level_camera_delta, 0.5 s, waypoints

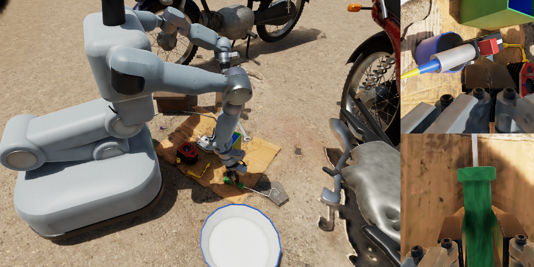R 194 1083 706, 31 93 -18, -51 1 -86, 22. L 161 851 1177, 8 70 -71, -45 -61 -65, 0. Camera 1109, 0 71 71, 100 0 0

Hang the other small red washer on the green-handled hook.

R500500500500500500526 L500500500
